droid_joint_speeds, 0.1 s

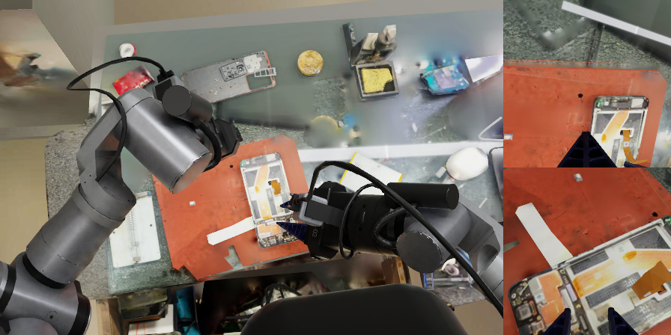R joints -8 -41 34 -108 -64 42 -137, 298 -41 21, 27 74 -62, 94 -34 1, 28. L joints -46 28 -32 -99 46 95 24, 399 55 101, 19 -22 -96, 23 -94 26, 0. Camera 144 34 1090, 22 -3 -97, -14 -99 0

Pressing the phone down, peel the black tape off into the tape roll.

[-0.02, 0.00, 0.00, 0.01, -0.01, 0.00, 0.00, 0.73, -0.43, 0.36, -0.25, -0.12, 0.20, 0.14, -0.86, 1.00]
